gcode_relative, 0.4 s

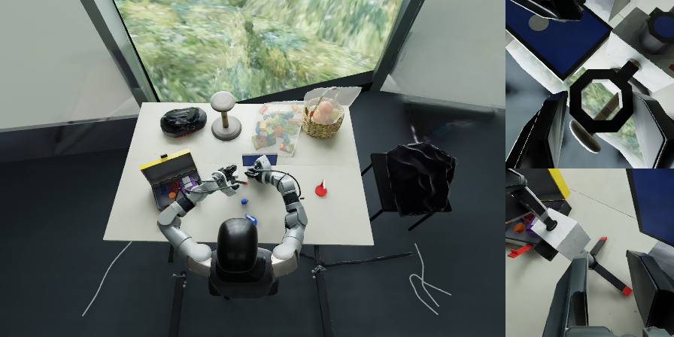R 412 -11 125, 45 78 -43, 68 -62 -40, 27. L 402 61 167, 72 -41 -56, -9 74 -66, 44. Camera -144 -41 1193, 47 1 -88, 1 -100 0

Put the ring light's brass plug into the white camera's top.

T1 G91 G1 X0.0 Y0.0 Z0.0 A0.0 B0.0 C0.0 S27.2
T2 G91 G1 X-0.1 Y0.4 Z16.4 A-0.3 B-0.4 C0.2 S0.0
